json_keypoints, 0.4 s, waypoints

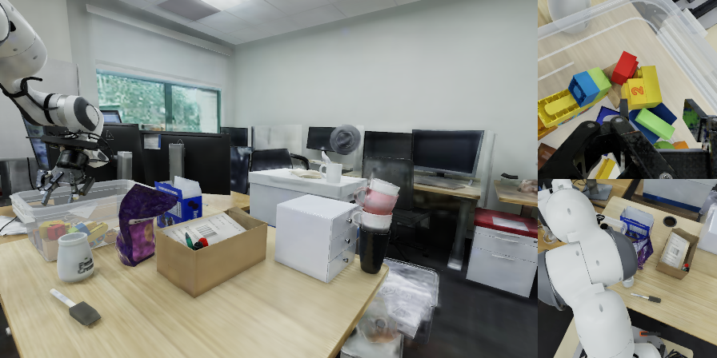R 385 306 131, -49 -43 -76, -78 60 16, 55. Camera 138 -597 360, 81 56 -19, 57 -82 3
{"arm": {"points": [443.8, 357.1, 222.6, 414.6, 282.9, 125.4, 355.9, 328.2, 137.5]}}

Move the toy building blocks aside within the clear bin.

{"arm": {"points": [423.1, 337.8, 176.2, 395.6, 261.0, 80.6, 336.1, 306.0, 91.2]}}
